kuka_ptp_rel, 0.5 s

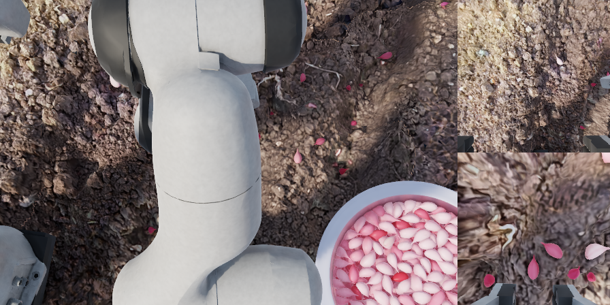R joints 11 39 0 -149 1 188 39, 371 -136 54, 0 0 -100, 29 -96 0, 27. L joints -1 -38 0 -160 0 121 45, 326 205 419, -2 0 -100, -1 -100 0, 78. Camera -9 -225 1161, 26 3 -96, 13 -99 0

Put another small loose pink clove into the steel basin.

R: PTP_REL {A1 15.37, A2 7.93, A3 -8.15, A4 3.97, A5 7.25, A6 2.47, A7 2.99}
R: GRIP(26.7)
